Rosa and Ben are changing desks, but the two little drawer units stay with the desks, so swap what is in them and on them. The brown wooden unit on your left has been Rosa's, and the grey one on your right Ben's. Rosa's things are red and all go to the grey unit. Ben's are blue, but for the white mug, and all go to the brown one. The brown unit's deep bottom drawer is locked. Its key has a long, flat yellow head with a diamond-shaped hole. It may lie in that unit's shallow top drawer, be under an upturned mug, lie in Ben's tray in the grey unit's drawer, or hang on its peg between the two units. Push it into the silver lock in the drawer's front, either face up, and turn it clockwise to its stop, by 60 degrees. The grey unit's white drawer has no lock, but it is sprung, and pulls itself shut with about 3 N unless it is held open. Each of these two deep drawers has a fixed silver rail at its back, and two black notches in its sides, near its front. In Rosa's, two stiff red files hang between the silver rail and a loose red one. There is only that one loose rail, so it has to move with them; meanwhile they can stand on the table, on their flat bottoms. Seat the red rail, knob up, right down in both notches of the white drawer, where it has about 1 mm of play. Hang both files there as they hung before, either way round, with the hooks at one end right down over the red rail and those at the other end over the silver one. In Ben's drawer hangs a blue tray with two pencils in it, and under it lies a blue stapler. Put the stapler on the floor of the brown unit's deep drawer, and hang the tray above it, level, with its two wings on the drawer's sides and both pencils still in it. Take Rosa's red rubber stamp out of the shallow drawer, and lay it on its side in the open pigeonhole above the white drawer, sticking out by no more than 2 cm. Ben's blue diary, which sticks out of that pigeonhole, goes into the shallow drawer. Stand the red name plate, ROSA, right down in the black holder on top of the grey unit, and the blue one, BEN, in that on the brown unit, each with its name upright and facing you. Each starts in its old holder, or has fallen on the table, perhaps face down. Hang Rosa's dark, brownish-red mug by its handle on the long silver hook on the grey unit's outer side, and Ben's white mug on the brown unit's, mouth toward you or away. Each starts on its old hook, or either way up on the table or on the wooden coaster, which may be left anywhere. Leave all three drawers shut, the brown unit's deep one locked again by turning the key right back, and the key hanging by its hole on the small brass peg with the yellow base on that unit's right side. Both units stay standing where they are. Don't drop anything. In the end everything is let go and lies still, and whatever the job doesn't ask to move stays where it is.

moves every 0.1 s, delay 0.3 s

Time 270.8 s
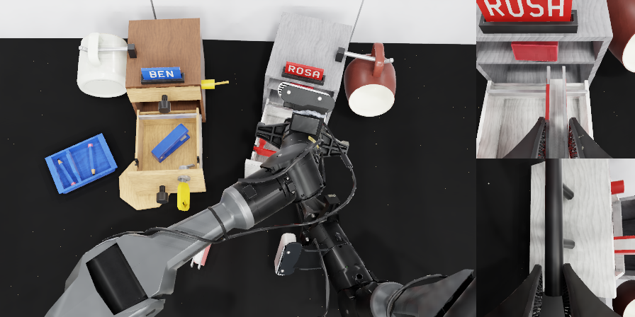C566 R526709325468542585513413548013 L528692353519571568597499474016

L498512504
L498508504
L498508503
L498508503
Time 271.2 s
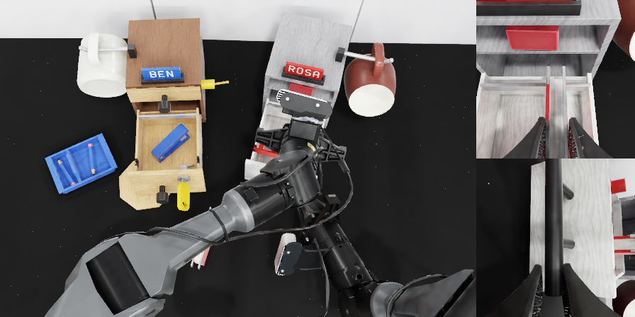C566 R526709325468542585513413548013 L528697353519571568597499474016

L498507503
L498508503
L498509503
L498510503
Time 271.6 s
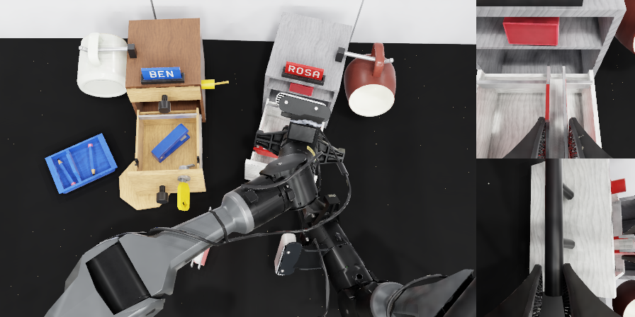C566 R526709325468542585513413548013 L528699353520570569597498474016

L498512503
L498510503
L498508502
L497506503
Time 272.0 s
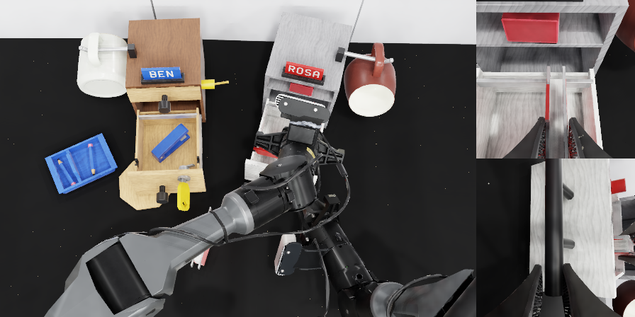C566 R526709325468542585513413548013 L529700353520570569597498474016

L497505502
L497505502
L497505502
L498504502
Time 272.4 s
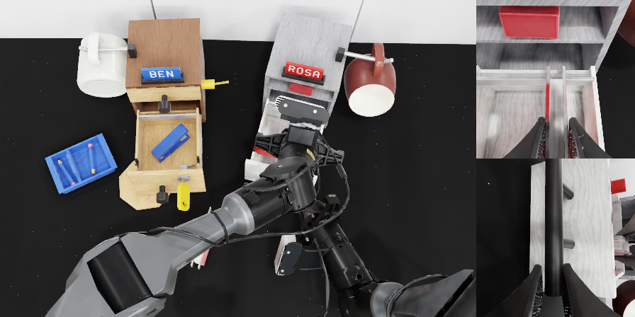C566 R526709325468542585513413548013 L529701353520570569597498474016

L498502502
L499502501
L499502501
hold
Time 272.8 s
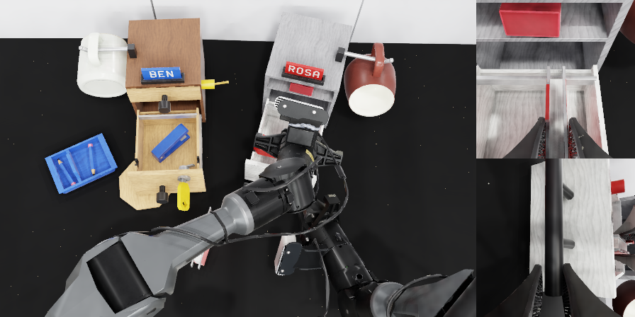C566 R526709325468542585513413548013 L528702354520570569597498474016

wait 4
L500501500499500501514
L500501500499500500508
L500501500499500500506
L500498499
L500497499
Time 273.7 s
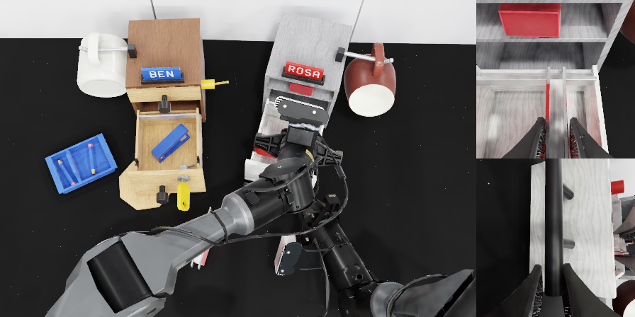C566 R526709325468542585513413548013 L528702354520570569596499474021

L501497499
L500485492
L499473486
L493465479500501500500
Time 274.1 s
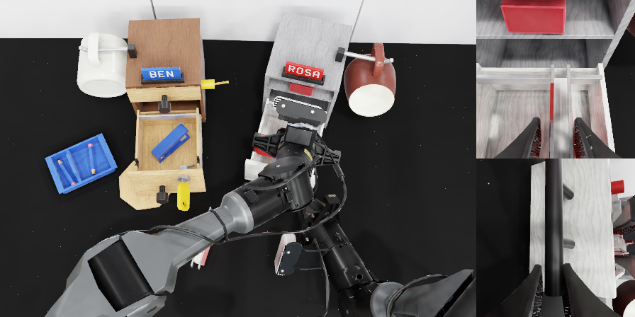C566 R526709325468542585513413548013 L528703354519570569597499474024

L488463475
L476476475
L467489476499501501500
L463497477
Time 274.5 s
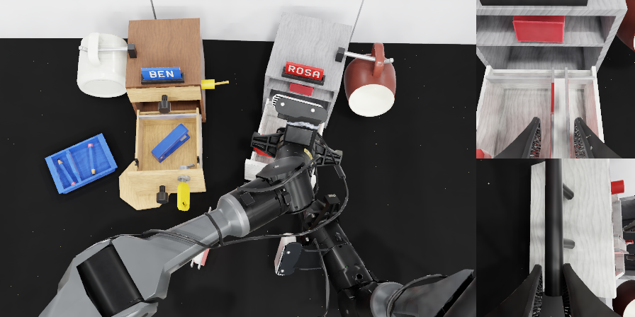C566 R526709325468542585513413548013 L526695350519570569597498474024

L475498486500501500500
L475496487
L471495485500501499500
L465496481
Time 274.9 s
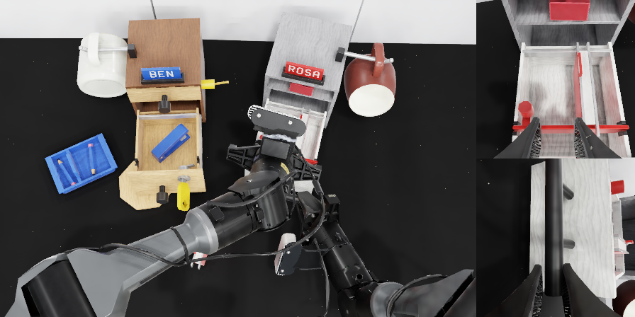C566 R526709325468542585513413548013 L516691342518572566596500474024

L476496487
L478499484500501499506
L476502479500502500506
L471504473
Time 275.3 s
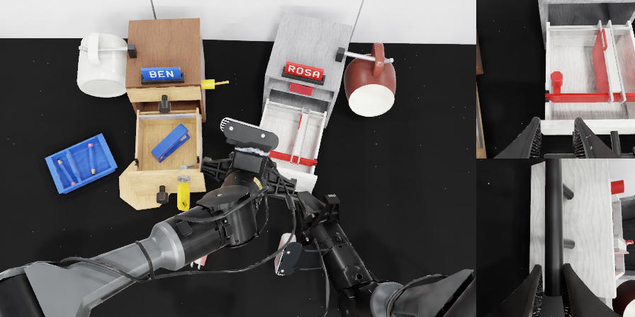C566 R526709325468542585513413548013 L506691336519573565596499473024

L480502480
L484505478500502499500
L484508473499503499500
L480512467
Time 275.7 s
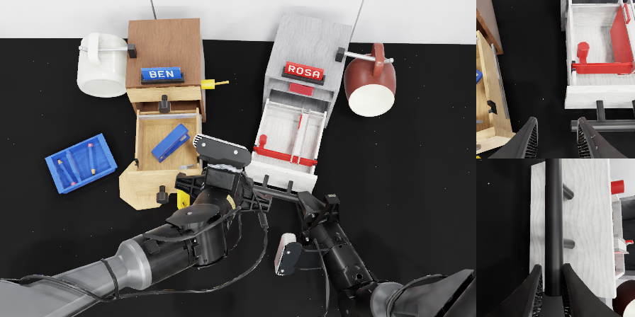C566 R526709325468542585513413548013 L498691330518574564596500473029

L487508476
L490510477500502500500
L492511476
L491513474
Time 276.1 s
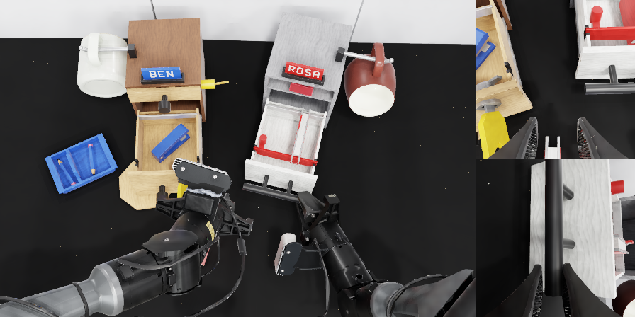C566 R526709325468542585513413548013 L490694320519575563596499472029

L492512477500502500500
L495508483
L497507486500502499505
L498506488500501499505
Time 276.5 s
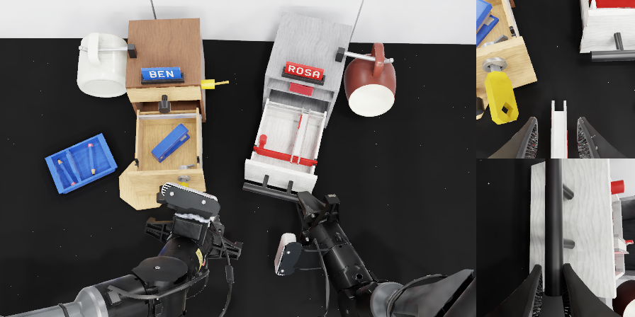C566 R526709325468542585513413548013 L487698312519576562596500471029

L499505489
L499505491
L499504491
L499504492
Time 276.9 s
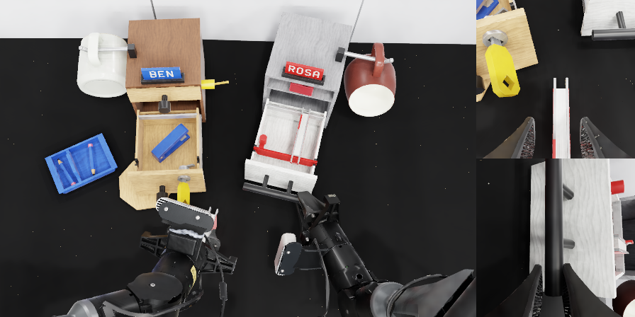C566 R526709325468542585513413548013 L485700308519576562596500471033

L499504491
L499503493
L499502496
hold
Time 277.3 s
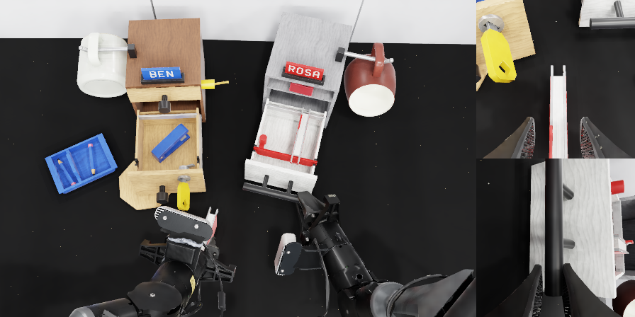C566 R526709325468542585513413548013 L485702305520577561596499471033

hold
hold
L501507505
L502512511500500501500
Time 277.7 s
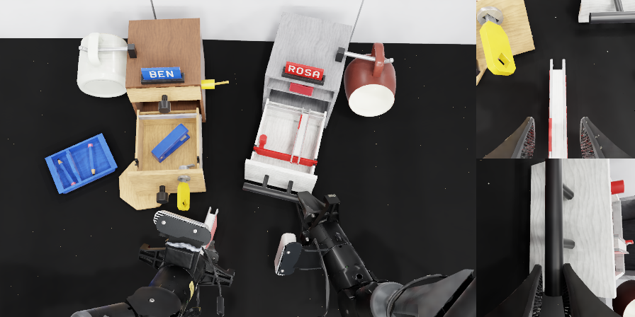C566 R526709325468542585513413548013 L485703304520577561596498471033

L503512511
L503513510
L504511510
L505510510
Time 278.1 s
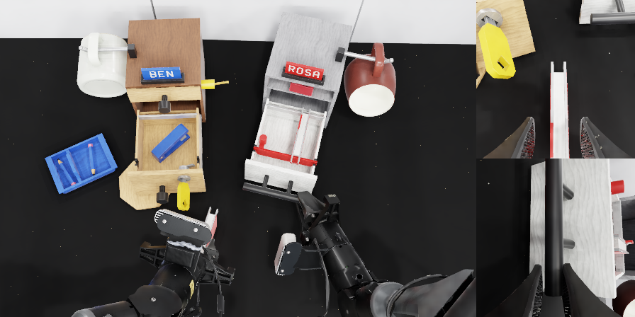C566 R526709325468542585513413548013 L485703305520576562595499470033

L504507508
L504505507
L504505507
L504506508
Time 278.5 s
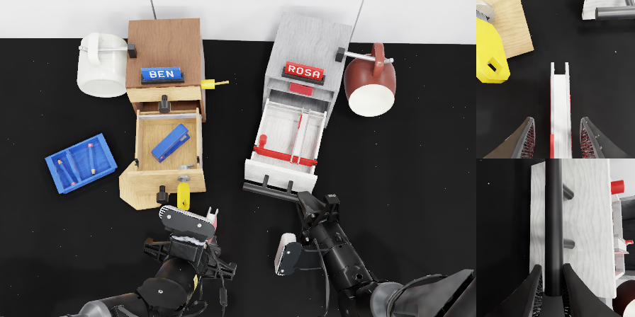C566 R526709325468542585513413548013 L485708308519577561595500470033

L504505507
L504505507
L504505507
L504503505
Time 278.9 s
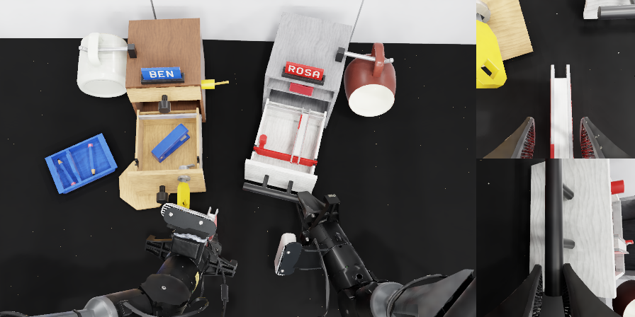C566 R526709325468542585513413548013 L486710309519577561595500470033

L504501504
L503500503
L503500503
L502501503
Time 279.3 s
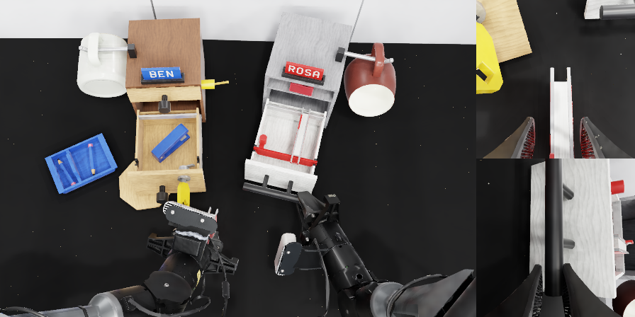C566 R526709325468542585513413548013 L486711310519577561595500470033

L502501503
L502500502500499499467
L501500501500499499467
L501500501500500500481
L500500500501500500485
L500500500501500500485
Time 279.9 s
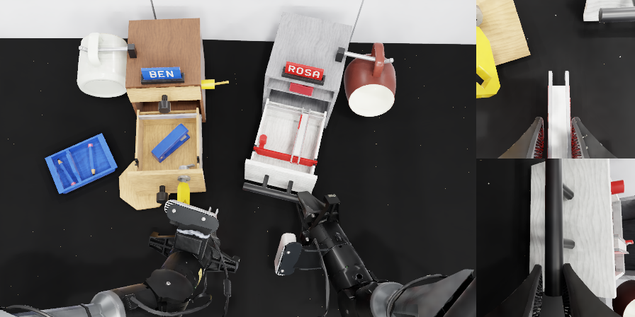C566 R526709325468542585513413548013 L487711311520577561596499470018

L500500500500500500485
hold
hold
hold
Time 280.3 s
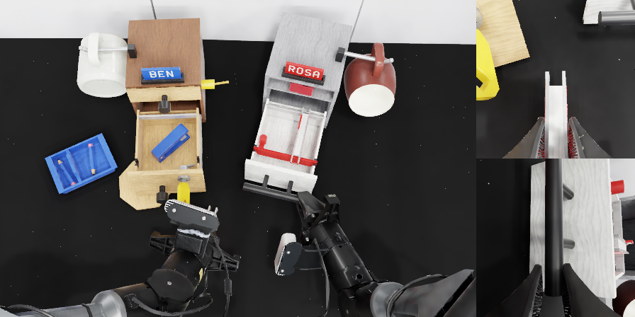C566 R526709325468542585513413548013 L487711311520576562596499471016

hold
L501485501
L502471504
L512457518
L519450531
L525449540
L527452542500499501490
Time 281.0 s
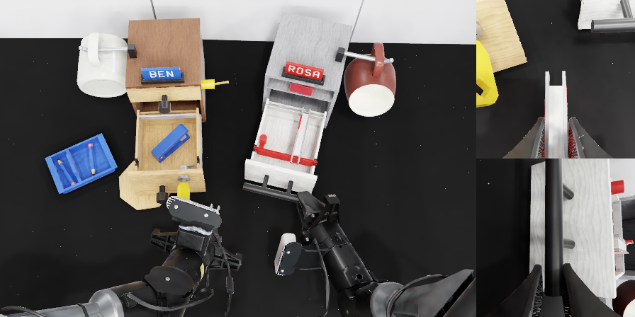C566 R526709325468542585513413548013 L488707312520577561595498470016

L525464538
L522473534
L521480531499499502490
L515487522
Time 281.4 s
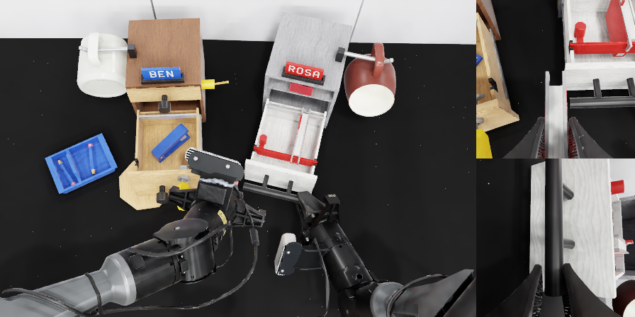C566 R526709325468542585513413548013 L497690326520576562596498471016

L516492523
L519495528500499500490
L524495533
L517497524
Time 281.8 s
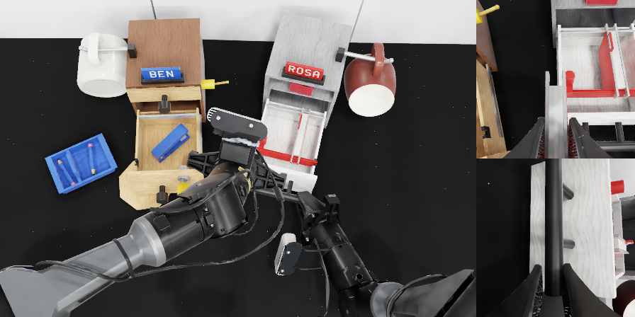C566 R526709325468542585513413548013 L503684336518576562596499473016

L516500524
L516502525
L517502525
L515503521500499500490
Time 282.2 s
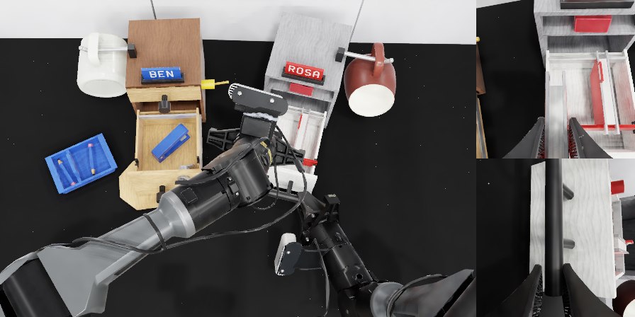C566 R526709325468542585513413548013 L510684345518576562596499473016

L511501516
L508502513
L505502510
L504502509
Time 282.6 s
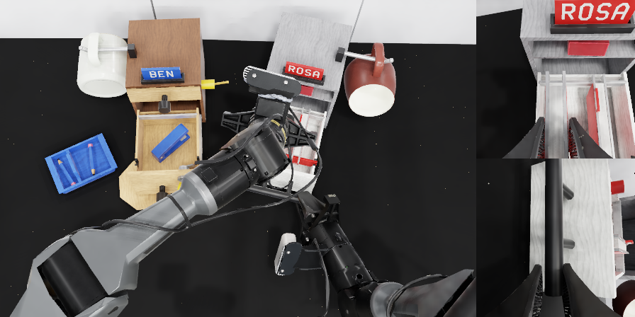C566 R526709325468542585513413548013 L515686353517577562597500474016

L504502508
L503501507
L503501507
L503501507
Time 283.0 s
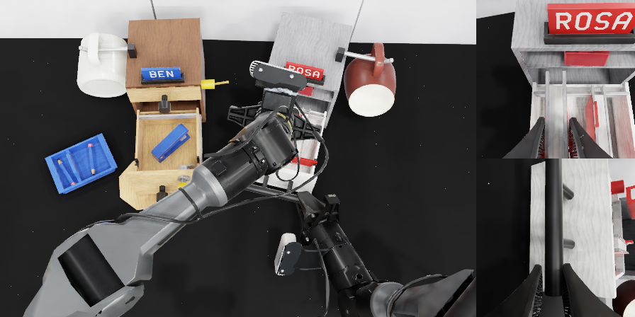C566 R526709325468542585513413548013 L517688357516577562597500475016

L503500505
L502498503
L501496501
L500495501
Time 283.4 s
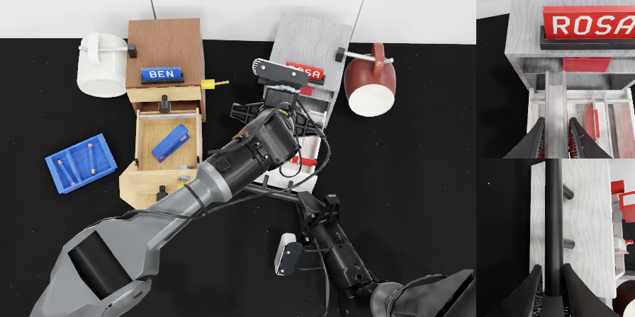C566 R526709325468542585513413548013 L518690359516577562597500475016

L500495501
L500495501
L500495500
L500496500
L500497500
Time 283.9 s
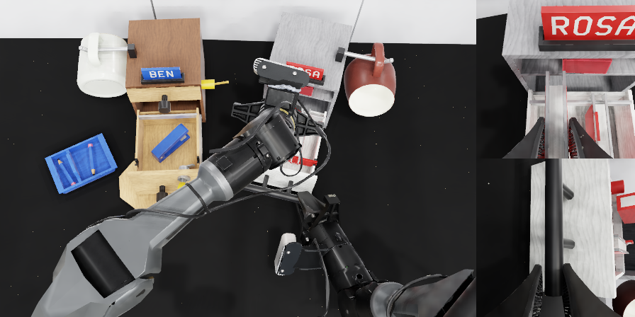C566 R526709325468542585513413548013 L518691359516577562597500475016

L500497500
L500498500
L500498500
L500498500
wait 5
L502501497501501501490
L504503495
L504505494501502502490
L504506494502502502490
L504505496502502502490
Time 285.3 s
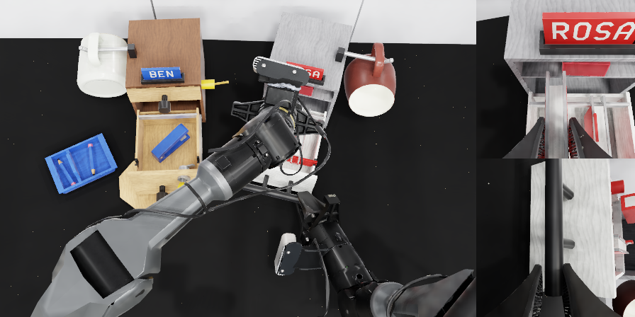C566 R526709325468542585513413548013 L519690359517577562597500475016

L503503498
L503503499
L503504500
L503505500
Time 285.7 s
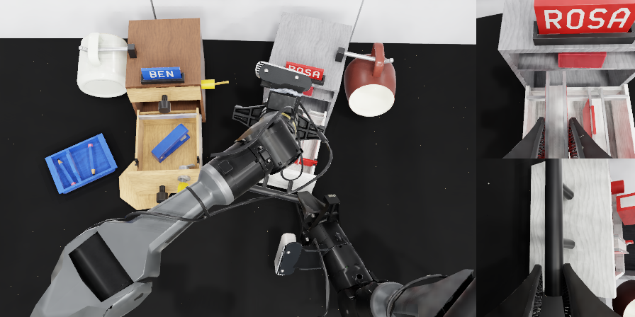C566 R526709325468542585513413548013 L519691358516577562596501473016

L503506499
L503510499
L502513499
L503516499
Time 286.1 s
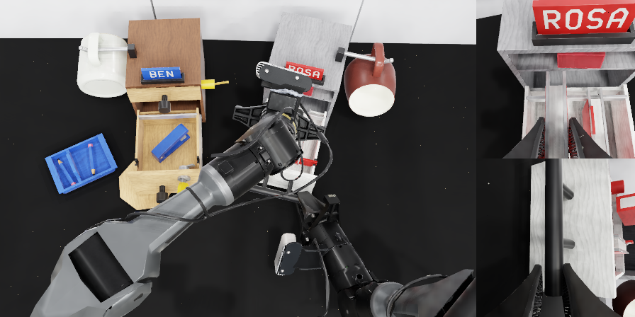C566 R526709325468542585513413548013 L519691358516577562596501473016

L503517499
L502517500
L502517501
L501514501
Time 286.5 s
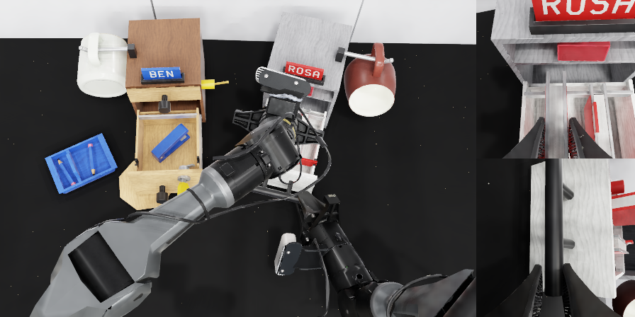C566 R526709325468542585513413548013 L519694358516577562596502473016

L501512501
L501512501
L501509501
L500510501
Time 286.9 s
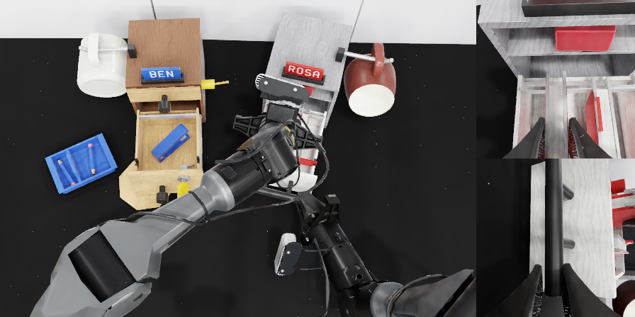C566 R526709325468542585513413548013 L519698357516577562596501473016

L500512501
L500513501
L500513501
L500512501
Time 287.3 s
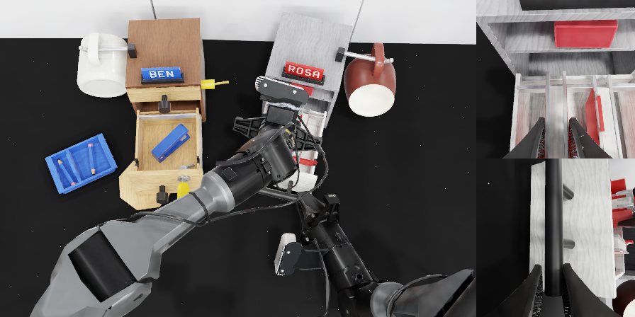C566 R526709325468542585513413548013 L519700357517576563596501473016

L500511501
L500510500
L500510500
L500510500
